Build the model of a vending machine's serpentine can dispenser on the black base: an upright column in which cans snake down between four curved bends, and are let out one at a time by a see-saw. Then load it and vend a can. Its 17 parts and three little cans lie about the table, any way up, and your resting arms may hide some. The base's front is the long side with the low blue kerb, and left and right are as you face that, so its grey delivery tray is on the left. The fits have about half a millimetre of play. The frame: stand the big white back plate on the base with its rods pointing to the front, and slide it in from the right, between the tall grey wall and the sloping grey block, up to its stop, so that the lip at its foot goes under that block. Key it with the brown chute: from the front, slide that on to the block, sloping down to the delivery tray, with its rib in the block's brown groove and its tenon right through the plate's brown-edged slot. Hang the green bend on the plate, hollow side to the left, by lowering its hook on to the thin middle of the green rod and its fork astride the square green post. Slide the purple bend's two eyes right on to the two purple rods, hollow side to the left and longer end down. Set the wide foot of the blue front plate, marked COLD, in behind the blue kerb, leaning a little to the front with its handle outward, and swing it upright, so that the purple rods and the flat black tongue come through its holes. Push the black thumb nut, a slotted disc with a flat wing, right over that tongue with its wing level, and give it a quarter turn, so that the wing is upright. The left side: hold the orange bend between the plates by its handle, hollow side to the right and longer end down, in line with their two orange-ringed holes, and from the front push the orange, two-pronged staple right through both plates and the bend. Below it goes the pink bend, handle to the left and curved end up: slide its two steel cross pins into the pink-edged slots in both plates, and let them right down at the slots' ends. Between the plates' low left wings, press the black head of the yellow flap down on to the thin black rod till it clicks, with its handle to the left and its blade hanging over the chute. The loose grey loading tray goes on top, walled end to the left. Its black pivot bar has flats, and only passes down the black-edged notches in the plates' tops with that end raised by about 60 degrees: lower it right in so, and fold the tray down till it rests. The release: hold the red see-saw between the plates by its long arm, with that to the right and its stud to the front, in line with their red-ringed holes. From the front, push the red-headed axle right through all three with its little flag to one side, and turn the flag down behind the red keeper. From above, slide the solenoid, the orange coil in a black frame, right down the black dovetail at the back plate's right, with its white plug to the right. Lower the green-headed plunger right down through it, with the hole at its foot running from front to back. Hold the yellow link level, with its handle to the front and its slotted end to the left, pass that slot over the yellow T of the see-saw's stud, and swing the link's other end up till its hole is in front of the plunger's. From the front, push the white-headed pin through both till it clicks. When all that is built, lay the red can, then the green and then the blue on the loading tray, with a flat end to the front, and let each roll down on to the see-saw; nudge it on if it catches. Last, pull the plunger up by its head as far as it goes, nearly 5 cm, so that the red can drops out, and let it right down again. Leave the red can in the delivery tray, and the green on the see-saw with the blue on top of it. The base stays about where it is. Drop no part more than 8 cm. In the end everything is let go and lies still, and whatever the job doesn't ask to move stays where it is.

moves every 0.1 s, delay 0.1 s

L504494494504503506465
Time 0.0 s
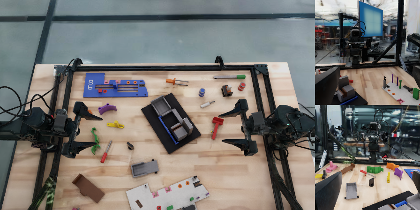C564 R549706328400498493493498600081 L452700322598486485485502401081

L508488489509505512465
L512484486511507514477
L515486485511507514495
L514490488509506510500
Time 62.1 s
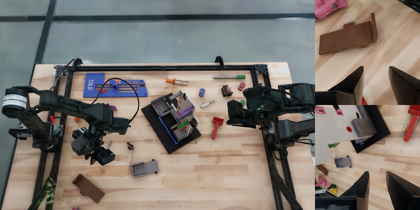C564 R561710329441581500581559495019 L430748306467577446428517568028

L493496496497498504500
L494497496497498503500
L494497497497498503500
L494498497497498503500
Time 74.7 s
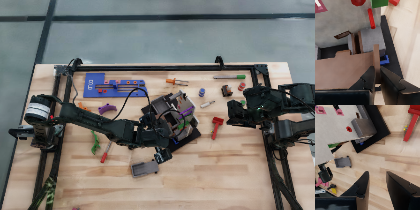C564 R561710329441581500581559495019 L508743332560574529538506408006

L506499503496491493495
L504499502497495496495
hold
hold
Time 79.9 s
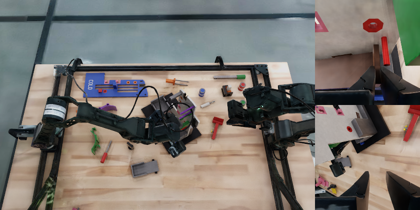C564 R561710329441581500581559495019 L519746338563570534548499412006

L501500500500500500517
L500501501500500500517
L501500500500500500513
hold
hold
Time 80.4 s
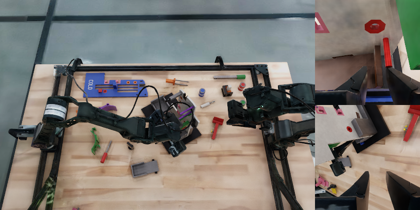C564 R561710329441581500581559495019 L519747339563570534548499412021

hold
hold
L494495498
L489489495
L483483492499499500500
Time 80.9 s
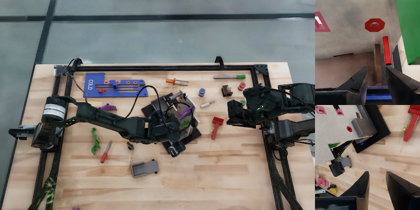C564 R561710329441581500581559495019 L518746338562570534548500412021

L478481491497498501500
L485487495
L495496498
hold
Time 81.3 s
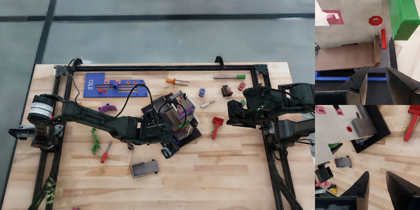C564 R561710329441581500581559495019 L512740335561572533550498413021

hold
L498499500
L492500502497497500500
L484501504493494502500
L475501506489490503500
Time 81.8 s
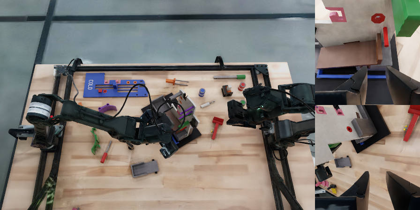C564 R561710329441581500581559495019 L510740336560573533551496414021

L466502506486487504500
L459502506484484505500
L453503506482482506500
L447503505481479507500
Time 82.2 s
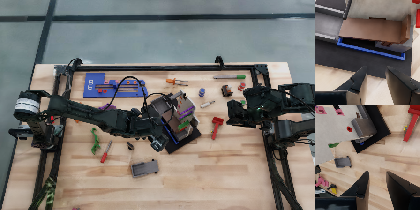C564 R561710329441581500581559495019 L495740338550582529568484428021

L443503503481477508500
L441503501482475508500
L441503499483475508500
L442503498484475509500
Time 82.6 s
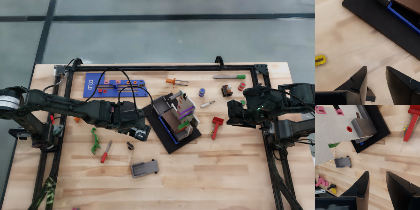C564 R561710329441581500581559495019 L472741338532592520589478460021

L445502497486475509500
L450501496488476509500
L455502495490479508500
L463501494492483507500
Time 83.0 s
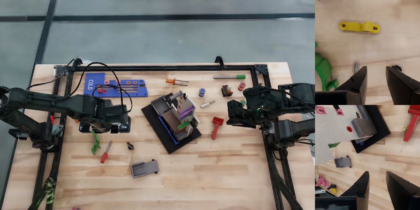C564 R561710329441581500581559495019 L451741336515598511599485496021

L473501495494487505500
L484500497496492503500
L494500499498497501500
hold
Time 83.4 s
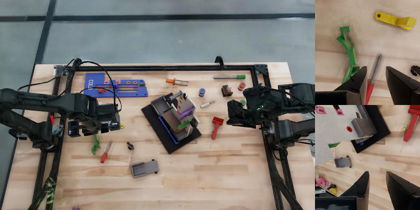C564 R561710329441581500581559495019 L441741334508600506599491513021

hold
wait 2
L495500499500497501510
L491500498499496502510
L490501498498495502507
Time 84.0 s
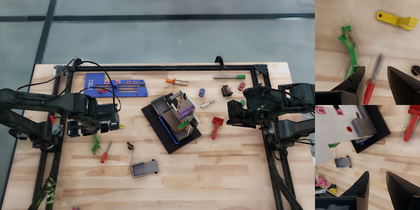C564 R561710329441581500581559495019 L440741334508600505599492514027

L491501499498495502500
L492500499498496502500
L492500498498496502500
L494501498499497501500
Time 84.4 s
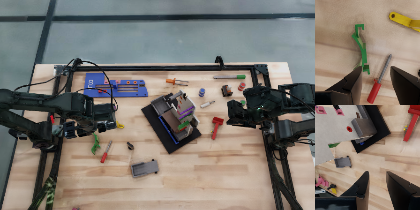C564 R561710329441581500581559495019 L437741333504600503598495520031

L495500499499497501500
L495500499499497501500
L496502499
L497504500
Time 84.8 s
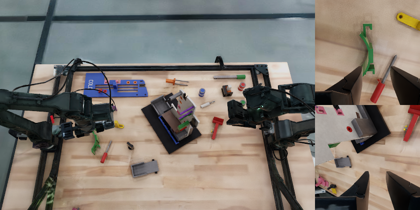C564 R561710329441581500581559495019 L434741333503600502597497524031

L498505500500499501500
L498505500
L498505499
L498505499499499501500
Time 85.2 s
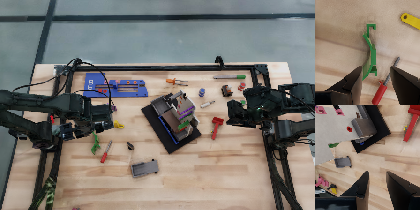C564 R561710329441581500581559495019 L434743333502600502597497525031

L498505500
L498505500
L498504499499499500500
L499503499
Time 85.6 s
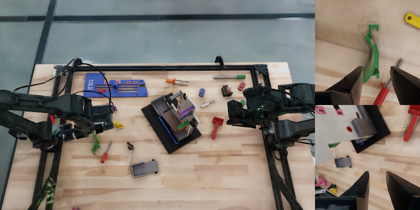C564 R561710329441581500581559495019 L433745333501600502596498526031

hold
hold
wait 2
L500505500
L501509501
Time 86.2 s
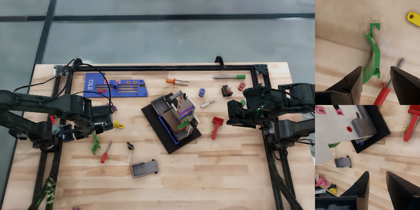C564 R561710329441581500581559495019 L433745332502600501596498527031

L501511501
L501510501
L500509501
L501508501
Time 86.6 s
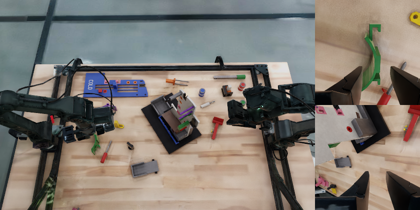C564 R561710329441581500581559495019 L433749333502600501596498528031

L501508500
L501507501
L500506500
L500505500501500500500
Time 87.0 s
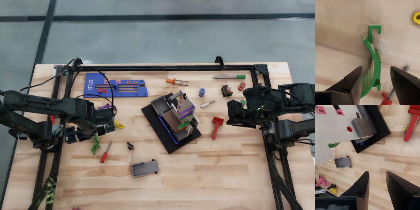C564 R561710329441581500581559495019 L433752333502600501596498528031

L500505501
L501505500
L501505501
L500504501
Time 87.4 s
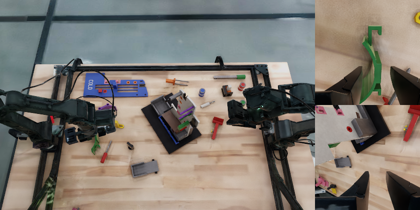C564 R561710329441581500581559495019 L433754333501600501596498527031

L500504500
L500505500
L500505501
L501505501
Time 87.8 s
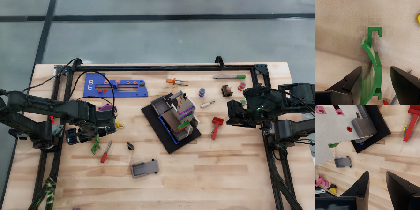C564 R561710329441581500581559495019 L433756333501600501596498527031

L501505500
L501504500
L500502500500501500469
L499500501500501500469
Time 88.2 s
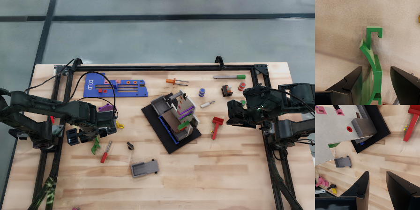C564 R561710329441581500581559495019 L434758333502600501596498527025

L499500501500500500482
L500500500500500500493
L500500499500500500493
L500500500500500500493
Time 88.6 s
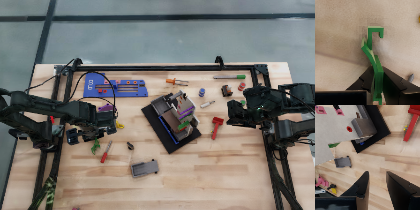C564 R561710329441581500581559495019 L434758333501600502596498527008

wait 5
L500491500
L500484500
L506476502502502497493
L512473504503504494493
L515480505504506493493
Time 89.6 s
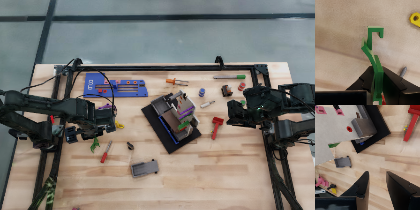C564 R561710329441581500581559495019 L435751334503600503597496526008

L515490505504506494493
L515494505504505494493
L515493505504505493493
L511495504503504495493
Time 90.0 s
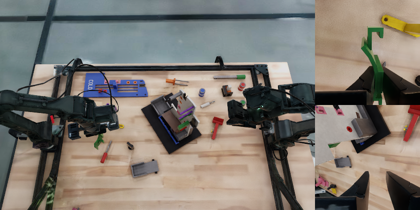C564 R561710329441581500581559495019 L441747336512599507598487518008

L511495503504504495493
L513494503504505495493
L515494503505506494493
L515493504505506494493
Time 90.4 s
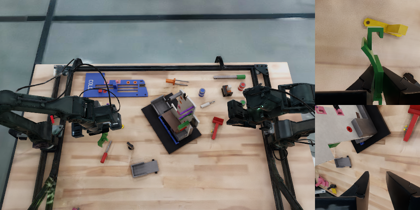C564 R561710329441581500581559495019 L445745337520597511597479510008

L511495503503504496493
L511495503503504496493
L514494503504505495493
L515494503505506494493
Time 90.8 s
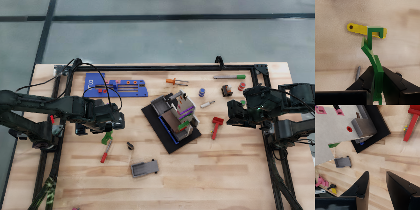C564 R561710329441581500581559495019 L450743339526595515596473503008

L515494503505506494493
L512496502504504496493
L512495502504504496493
L513495502505505496493
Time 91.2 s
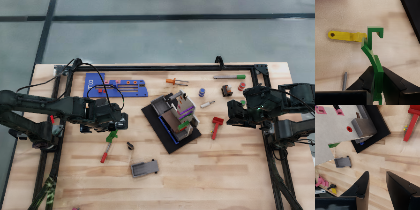C564 R561710329441581500581559495019 L456741340534592518594467494008

L515495502505506495493
L516495502505506495493
L512496501504504496493
L512496501505504497493
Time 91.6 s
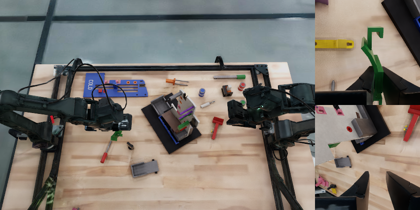C564 R561710329441581500581559495019 L461740341541589521591462485008

L514496501505505496493
L516496501505506496493
L516496501506506496493
L512496501504504497493
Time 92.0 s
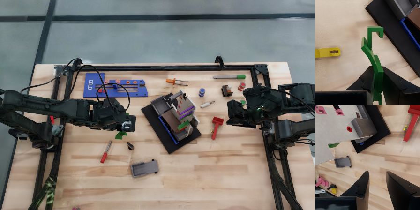C564 R561710329441581500581559495019 L467739341547585524588459476008

L511497500505504496493
L513496500505505496493
L515496500506506496493
L516496500506506496493
